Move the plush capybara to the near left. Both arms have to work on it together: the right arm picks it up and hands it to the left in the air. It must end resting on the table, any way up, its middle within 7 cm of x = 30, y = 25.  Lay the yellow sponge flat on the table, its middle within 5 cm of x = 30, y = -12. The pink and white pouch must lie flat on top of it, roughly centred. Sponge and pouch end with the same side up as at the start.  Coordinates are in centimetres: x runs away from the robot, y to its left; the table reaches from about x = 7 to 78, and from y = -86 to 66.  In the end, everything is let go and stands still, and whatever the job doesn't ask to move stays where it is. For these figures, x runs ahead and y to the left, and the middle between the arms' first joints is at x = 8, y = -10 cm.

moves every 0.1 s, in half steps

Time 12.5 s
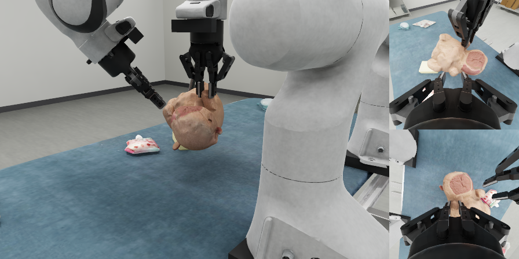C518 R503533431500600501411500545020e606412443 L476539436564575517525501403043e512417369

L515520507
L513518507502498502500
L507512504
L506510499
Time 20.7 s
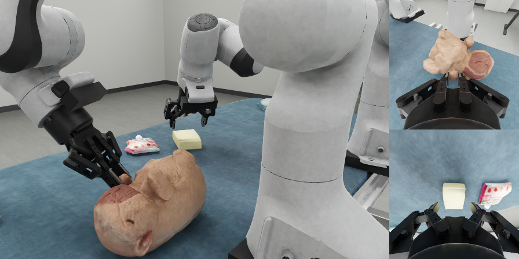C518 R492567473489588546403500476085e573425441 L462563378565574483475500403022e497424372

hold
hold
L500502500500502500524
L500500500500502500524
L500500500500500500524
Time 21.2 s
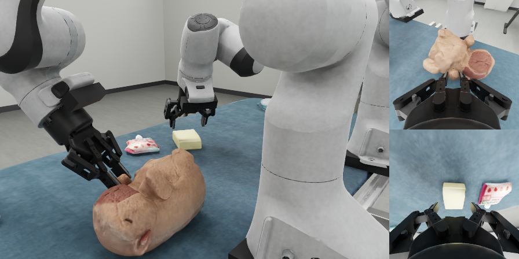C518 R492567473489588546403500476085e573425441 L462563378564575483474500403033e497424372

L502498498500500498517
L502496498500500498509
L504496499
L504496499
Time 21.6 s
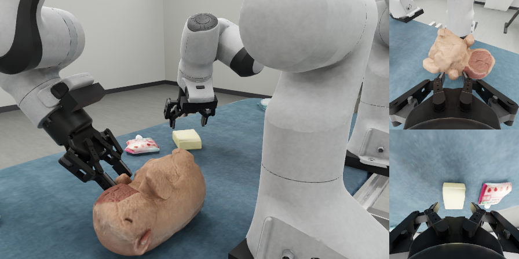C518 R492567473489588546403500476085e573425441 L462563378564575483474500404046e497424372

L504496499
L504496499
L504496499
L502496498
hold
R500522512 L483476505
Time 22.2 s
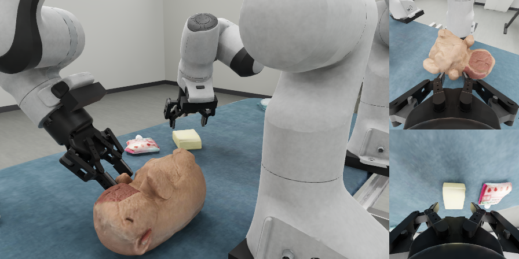C518 R492567473489588546403500476085e572426441 L462562378565574483474501403047e497424372

R499542522 L463456509
R496538520 L468462506
R491528512 L477472503
R492516509 L481480502
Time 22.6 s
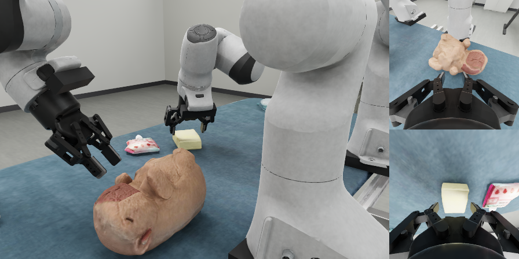C518 R492573476489588546403500476085e568429441 L457556380565574483474501403047e498423371

R498524512 L472470506
R496526511 L474470505
R494512507 L489486502
R495506505 L492492500
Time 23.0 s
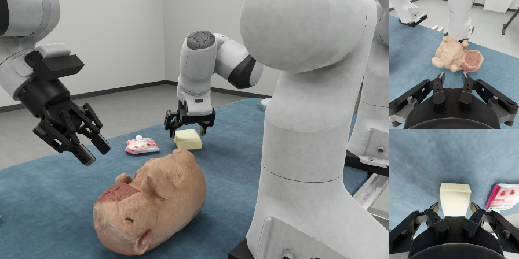C518 R491577478489588546403500476085e565431441 L452551381565574483474501403047e498423370

R497508504 L490490500
R497512504 L487488501
R497512504 L489488502
R497510505 L491490502
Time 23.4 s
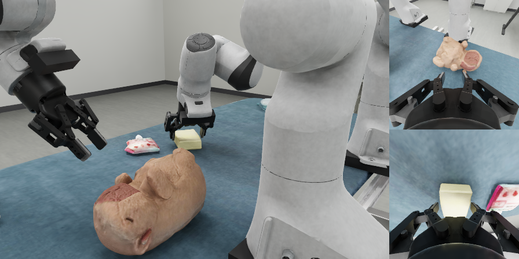C518 R491578479489588546403500476085e564432441 L450548382565574483474501403047e498423370

R497510505 L490490500
R497510504 L490492500
R498508502500500500460 L494498499
R498504502500500500460
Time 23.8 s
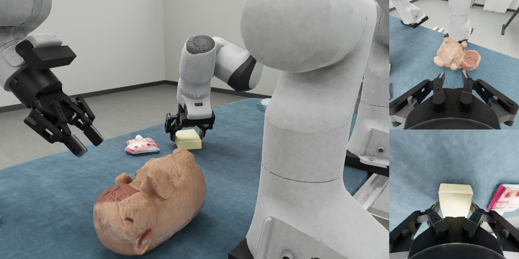C518 R491579479489588546403500476077e563433441 L449547382565574483474500403047e497423370

R498502502500500500460
R498502500500500500460
R498502500500500500460
R498502500500500500460
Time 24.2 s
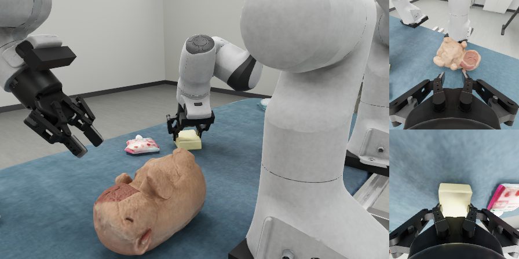C518 R491579479489588547403500477058e563433441 L449547382565574483474500403047e497424370

R500502500500500500460
R500504500500500500460
hold
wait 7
R500480500 L502504529505506505500
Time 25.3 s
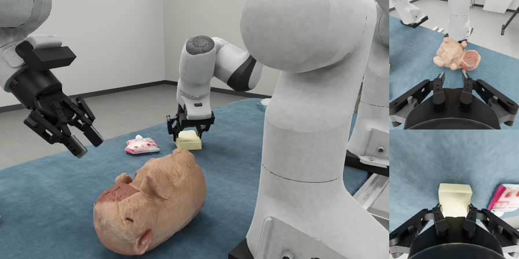C518 R491579479489588547403500477058e563433441 L448547382564575483473501404047e497423371

R500460500 L502508560512512509500
R502460500 L505506554511508508500
R514466491498504498490 L507506546509508506500
R524474483498506498490 L500508549514510509500
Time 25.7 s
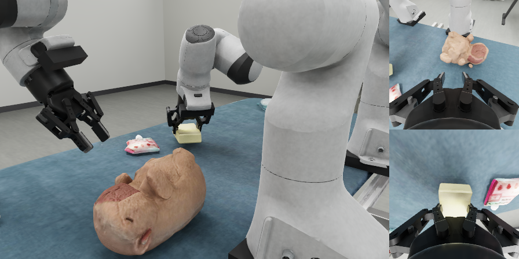C518 R491573478489588546402500478058e568429442 L448549393559579484465507407047e499423372

R527462479498506498490 L505510575516514511500
R536464473500506500490 L508510577514516511500
R546482465500508500490 L506512569514514509500
R552492458500510498490 L502510568514514511500
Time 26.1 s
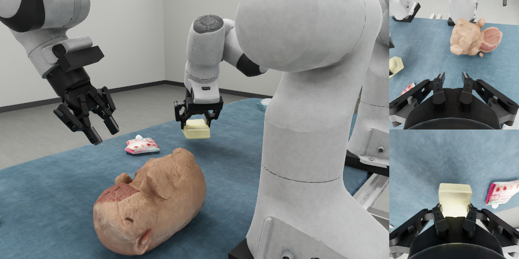C518 R499568472492588546401500483058e575424442 L449551408550585486453513412047e502423374

R534492474500506498490 L503506546509510508500
R534490474500506500490 L504506550509510508500
R546496467500508500490 L502508558512512509500
R559498453500510500490 L503510574514516511500
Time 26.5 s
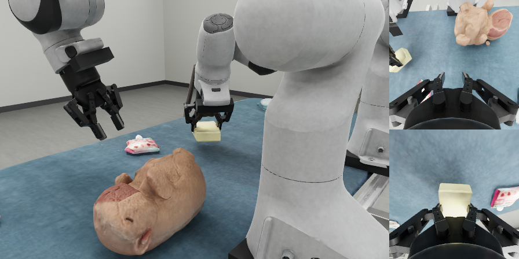C518 R505568467494588546401500488058e579422441 L449552418544589488446516418047e503423376

R538492467500508500490 L507508553507510508500
R536494473500506500490 L500508547507510508500
R545498469500508498490 L497508554511514508500
R559498453500510498490 L503510576512516513500
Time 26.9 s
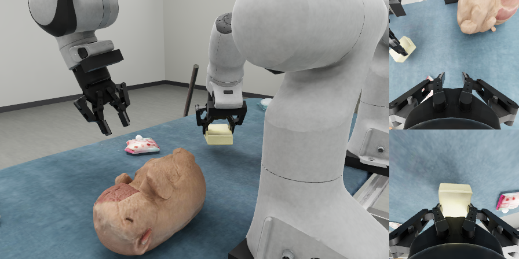C518 R515568458497588547400500494058e584419439 L450554432536593490435517426047e504424379

R539494467500508500490 L507510555507510508500
R536494473500506500490 L502508547507510508500
R545498469500508500490 L497506554510514510500
R559496453500510498490 L501508576512518513500
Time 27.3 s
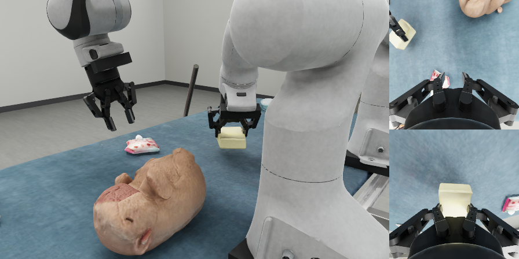C518 R522568453499588547400500499058e587417439 L450555442529595492428517433047e504425382

R539494467500508498490 L506510552505512507500
R534496476500506500490 L498508547505510507500
R538502475500508500490 L495506554506514511500
R551504462500508500490 L505508577509518514500
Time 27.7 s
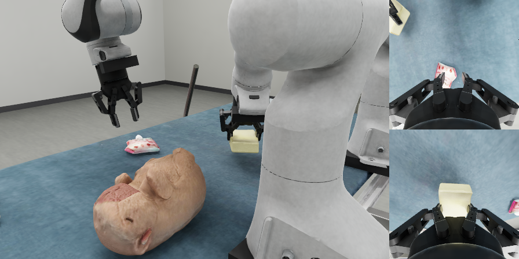C518 R531568445502588547400500505058e591416437 L451557456520598494418514444047e504427387

R535500470 L507510553504512509500
R524506481502506498490 L498508547505510507500e486512509
R526516485502508498490 L493504554506514509500e485514511
R532524476500506498490 L501506576507518514500
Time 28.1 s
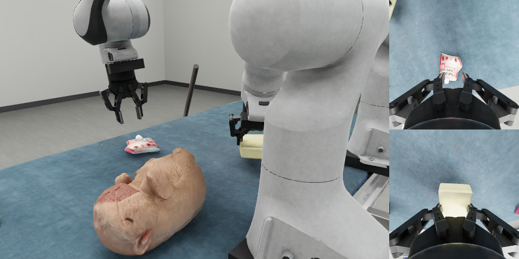C518 R536570440505588547400500510058e591416435 L451559468513599497412510454047e502430391

R522516482 L506510550504512509500
R511516494 L502508539503508507500
R504518501 L493504533503508507500
R504524499500502500490 L497506542502510509500
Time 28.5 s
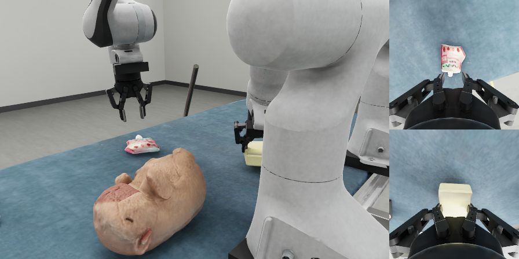C518 R539574438505588547401500511058e588418434 L451560477507600498408505462047e502433395

R502520500 L506508538503508507500
R500510500 L501506523503504505500e489508502
R502508502 L497506514503504505500e486506499
R502508502 L498510512
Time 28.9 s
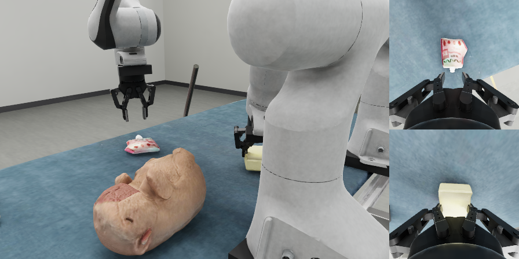C518 R539577438506588547401500511058e585419433 L451562481503600499406502466047e501435397

R500508502 L501512513502504502500
R500508500 L501510515502504502500
R500506502 L500506512501504504500
R502508502 L500508512501504504500
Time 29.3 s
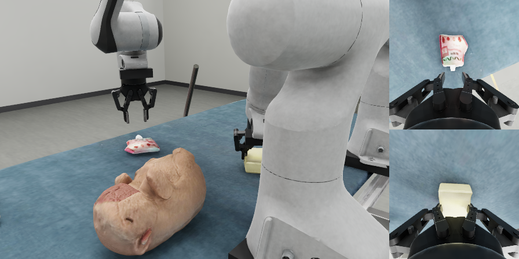C518 R539578438506588547401500511058e583420432 L451564483501600499405501469047e501436398

R502504502 L500506508
L499502504
hold
hold
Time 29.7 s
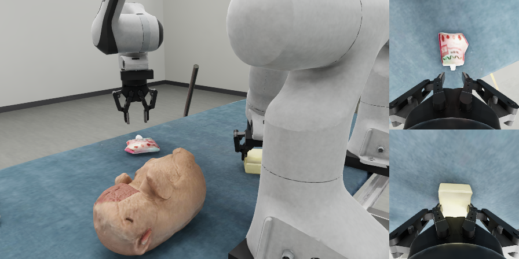C518 R539579438506588547401500511058e582420432 L451565484500600500405500470047e501437399

hold
hold
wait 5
R500500500500500500527
R500500500500500500527
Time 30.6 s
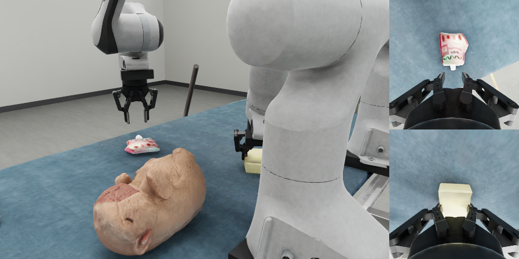C518 R539579438506588547401500511062e582420432 L452565484500600500405500470047e501437399

R500500500500500500527
R500500500500500500520
R500500500500500500512
hold
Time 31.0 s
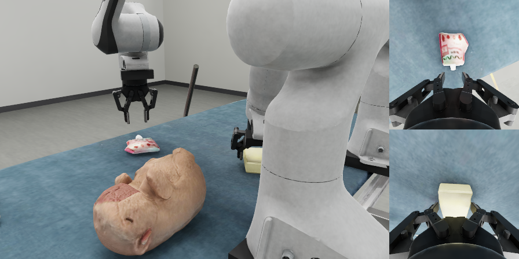C518 R539579438506588547401500511085e582420432 L452565484500600500405500470047e501437399

hold
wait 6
R499476487 L500524500
R497452475 L502548500
R498430491 L502560502
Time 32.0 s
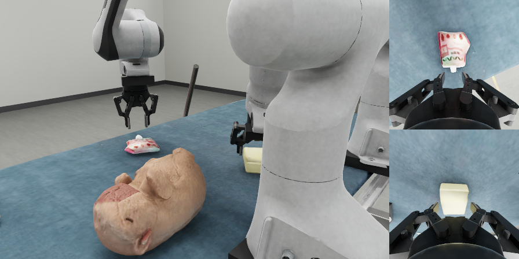C518 R538573436505588547401500511085e588418433 L452571484500600500405500470047e499439401

R503430517 L499548504
R502450529 L497524505
R501458535 L497516504
R501460545 L498520502
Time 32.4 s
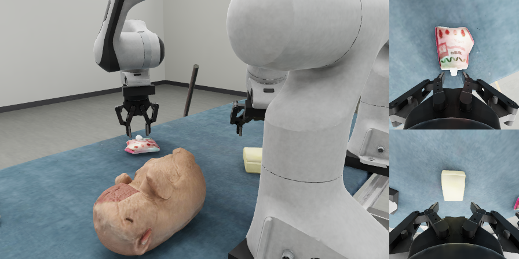C518 R538562442505588547401500511085e602413439 L452577484500600500405500470047e498443403

R502456558 L498522502
R502456560 L496512501500498500460e488510500
R503458556 L498502502500498500460e489504496
R501460555 L498498502500500500460
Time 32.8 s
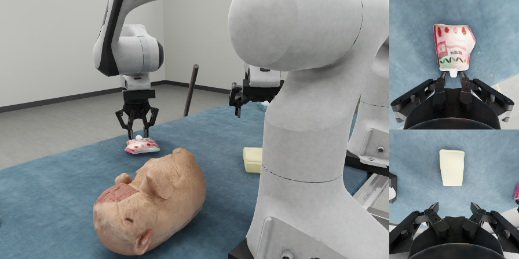C518 R538554452506588547401500511085e612411444 L452579485500600500405500469035e496444403

R504458558 L500500500500500500465
R509458557 L502502500498500500474
R511460555 L500502500498500500482
R513458556 L500502500498500500483
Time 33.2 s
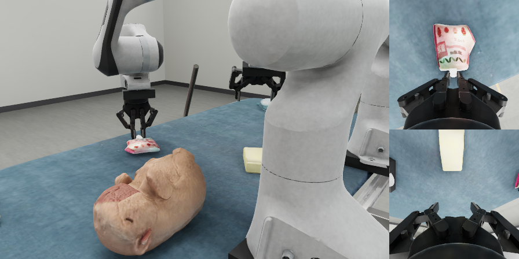C518 R540544465506588547401500511085e626412448 L452579484500600500405500469017e496444403

R517458557 L500502500500500500483
R519458555
R524458552
R526458552
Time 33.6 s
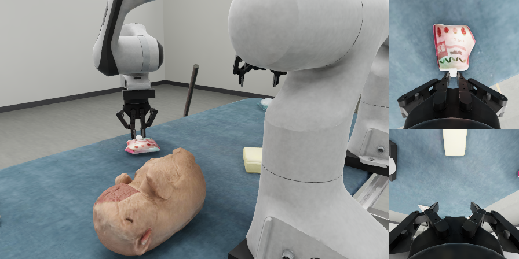C518 R544535476506588547401500511085e640415450 L452579484500600500405500469017e496444403

R526458552
R525458554
R526460552
R524462550
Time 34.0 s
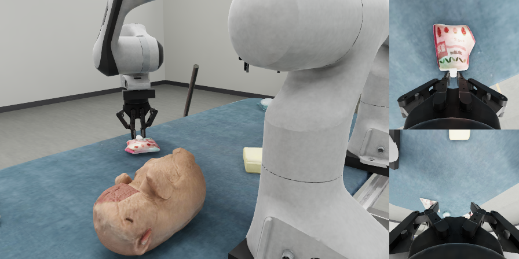C518 R549527486505588547401500511085e653419450 L452579484500600500405500469017e496444403

R522466543e545524507
R517472534e535520509
R513476527
R510480522
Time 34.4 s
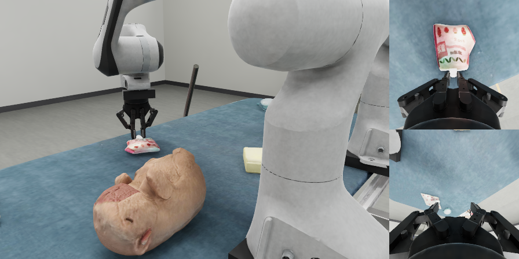C518 R552521492505588546401500511085e660423451 L452579484500600500405500469017e496444403

R507488518
R505490515
R505490513
R507488516
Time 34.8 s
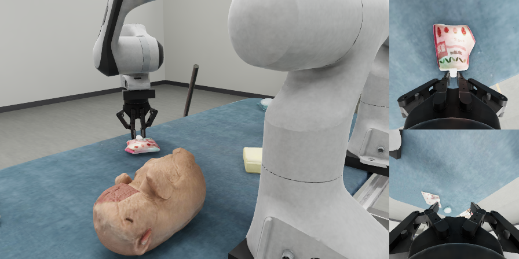C518 R553520495505588546401500511085e662424450 L452579484500600500405500469017e496444403

R507488516
R507488516
R505488515e511508508
R504492511e510508510
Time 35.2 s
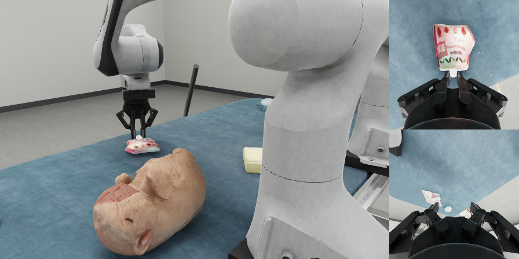C518 R554518497505588546401500511085e664425450 L452579484500600500405500469017e496444403

R503496507
hold
R501498504
R502498502
R502498502
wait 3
L500478500
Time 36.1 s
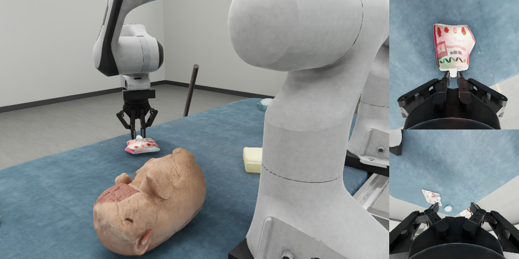C518 R555518498505588547401500511085e664426451 L452579484500600500405500469017e496443403

L500454500
L509426494500492500490
L523416486498484500490
L546442475498482500490
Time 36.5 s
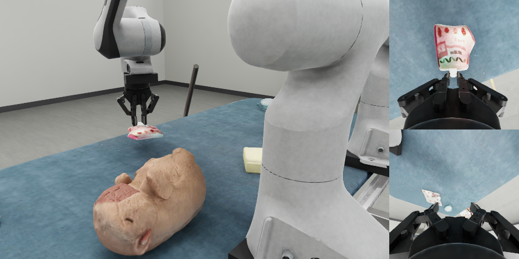C518 R555517498505588547401500511085e664426451 L455566483500600500408500462017e501436398

L559470469500482500490
L560484466500482500490
L558486465500482500490
L558486465500482502490
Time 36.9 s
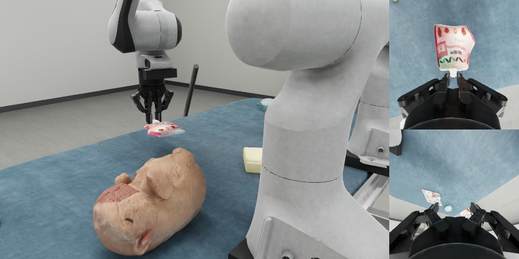C518 R555517498506588547401500511085e664426451 L466564477501600500413501451017e507430394

L562492466502482502490
L542494476502488502490
L539492478500488500490
L546492473500484500490
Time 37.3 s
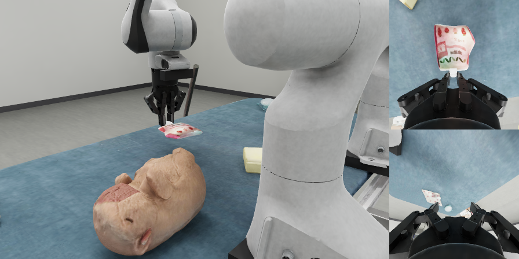C518 R555517498506588547401500511085e664426451 L477564471501600500419500441017e512425389

L567494463500482500490
L546492475502488502490
L539492478500488500490
L544494474500484500490
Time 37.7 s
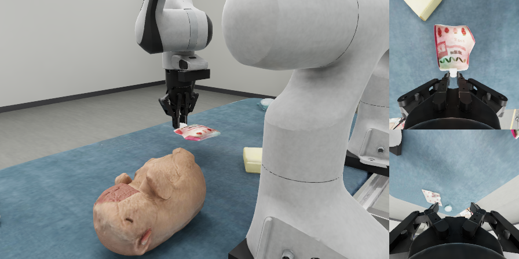C518 R555517498506588547401500511085e664426451 L487563465501600500426500432017e517422385

L567496463500484500490
L548492475502490502490
L541494478500488502490
L546494475500484500490
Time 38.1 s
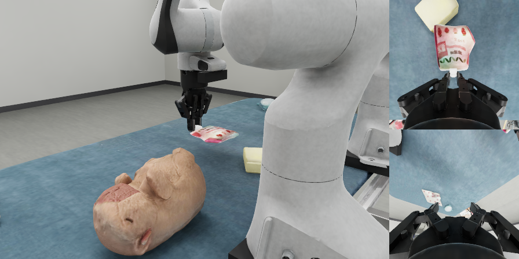C518 R555517498506588547401500511085e664426451 L498563460500600500434500425017e522419381

L567494465500482500490
L546492475502488500490
L539494478500488502490
L546496475500484500490
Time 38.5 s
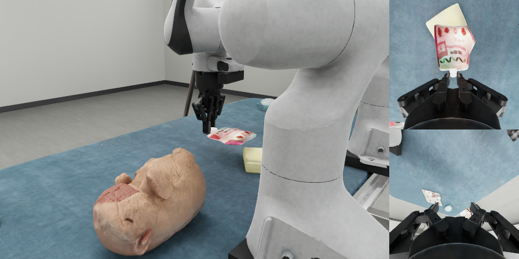C518 R555517498506588547401500511085e664426451 L507563455501600500441500419017e525417377

L564496468500484500490
L562498468502484500490
L546504473500486502490
L539506479500488502490
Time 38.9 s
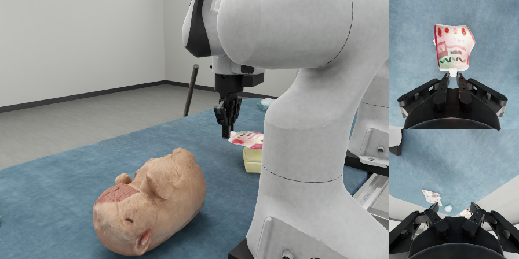C518 R555517498506588547401500511085e664426451 L519564449501600500451500413017e530416373

L522500490502494502490
L511504494502496500490
L508514493
L512518492
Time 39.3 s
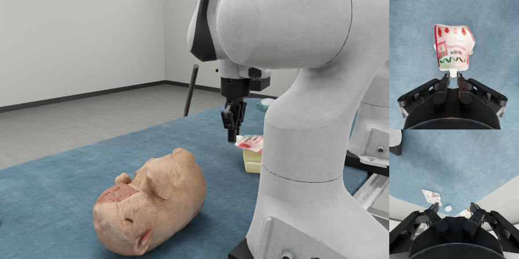C518 R555517498506588547401500511085e664426451 L523566446501600500454500411017e530416374

L513514499
L506506499500498502490
L502506500
L500510500
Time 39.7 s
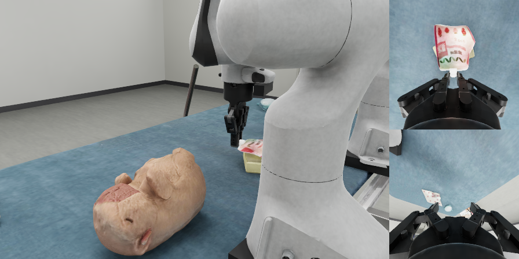C518 R555517498506588547401500511085e664426451 L525569446500600500455500411017e530417377

L500512502
L497512504
L499504504
hold
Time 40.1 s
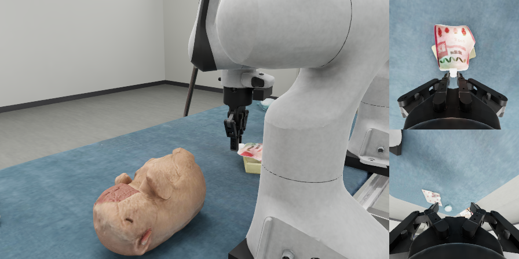C518 R555517498506588547401500511085e664426451 L525572446500600500455500411017e529418379

L500496502
L500496502
L498496502
L498496502
L500496502
L500496502
L500496502
L500496502
L500496502
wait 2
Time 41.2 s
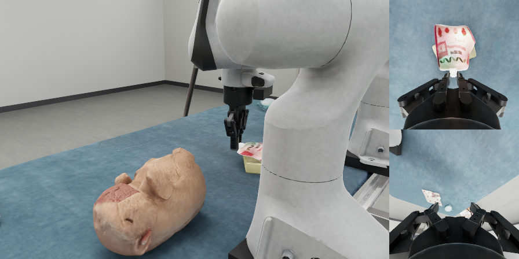C518 R555517498506588547401500511085e664426451 L525571446500600500455500411017e529418379

hold
hold
L500500500500500500529
L500500500500500500529
L500500500500500500529
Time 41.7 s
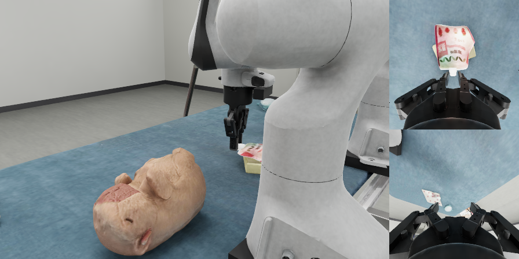C518 R555517498506588547401500511085e664426451 L525571446500600500455500411030e529417379

L500500500500500500521
L500500498500500500513
hold
hold
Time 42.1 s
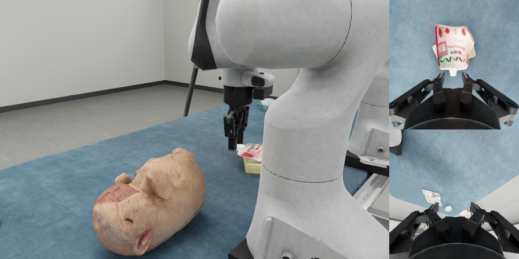C518 R555517498506588547401500511085e664426451 L525571446500600500455500411047e529417377

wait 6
L500470502
L500442502
L500416498
L501418494
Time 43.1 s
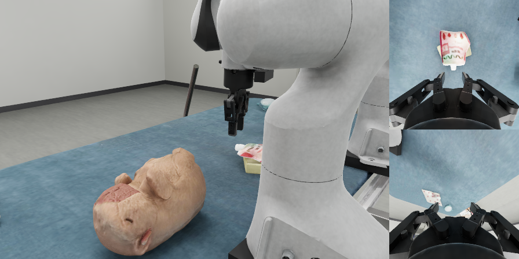C518 R555517498505588547401500511085e664426451 L524559446499600500455500411047e533414366

L503434496
L502446500
L504474501
L502492500
